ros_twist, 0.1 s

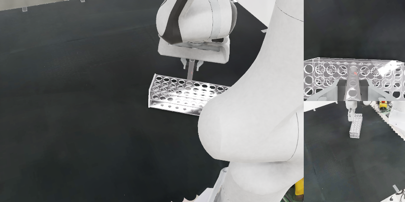R 423 -84 139, 0 0 -100, -55 -84 0, 15. Camera -234 319 734, 66 -28 -70, -37 -93 2

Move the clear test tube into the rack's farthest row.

twist: {linear: {x: -0.004, y: 0.001, z: 0.000}, angular: {x: 0.00, y: 0.00, z: 0.00}}
gripper: {position: 0.010}
